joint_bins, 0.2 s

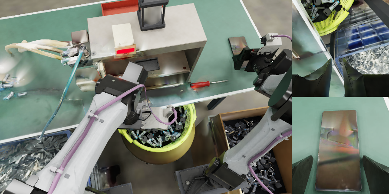R joints -46 125 58 40 -38 -13, 417 -481 21, 93 -9 -35, -12 -99 -6, 86. L joints -33 88 67 -69 7 73, 219 63 112, -7 -10 -99, -96 29 4, 18. Camera 58 26 729, 36 -8 -93, -22 -98 0

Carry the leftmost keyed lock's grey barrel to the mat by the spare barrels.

129 128 126 131 130 127 255 115 141 124 137 125 142 50
